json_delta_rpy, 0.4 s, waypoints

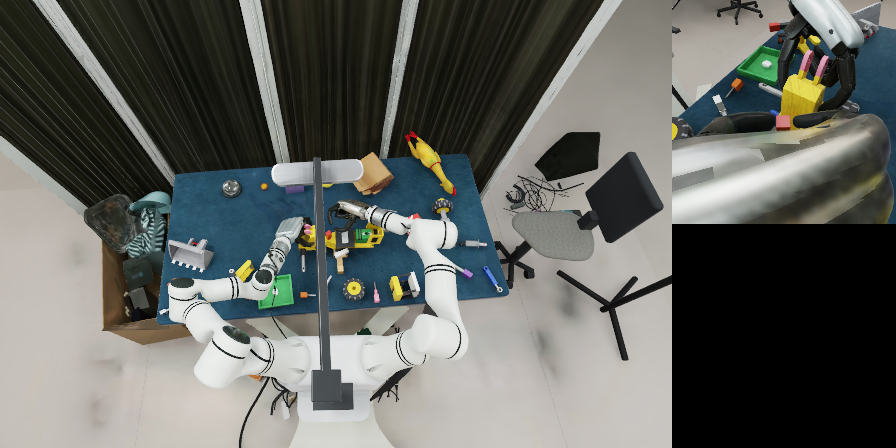R 451 -19 150, -44 77 -46, 87 50 1, 17, tips -5 93 118, -20 109 146, -18 82 83, -33 77 73, -53 77 67. L 440 58 100, 2 -69 -72, 100 2 1, 45, tips -4 88 142, 13 128 162, 19 77 104, 39 77 99, 54 76 80. Camera -154 7 1356, 45 -3 -89, -6 -100 0

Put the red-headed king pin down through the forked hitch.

{"right": {"position": {"x": -4.4, "y": 6.4, "z": 3.1}, "rotation": {"roll": -13.7, "pitch": -1.6, "yaw": -2.4}, "grip": 0.10, "thumb": {"thumb_x": 0.4, "thumb_y": 0.8, "thumb_z": -1.9}, "index": {"index_x": 0.1, "index_y": -2.4, "index_z": -1.0}}, "left": {"position": {"x": 0.1, "y": 0.1, "z": 0.1}, "rotation": {"roll": 0.0, "pitch": 0.0, "yaw": 0.1}, "grip": 0.00, "thumb": {"thumb_x": 0.1, "thumb_y": -0.6, "thumb_z": 0.5}, "index": {"index_x": 0.1, "index_y": -0.6, "index_z": -0.1}, "ring": {"ring_x": 0.0, "ring_y": 0.0, "ring_z": -0.1}}}
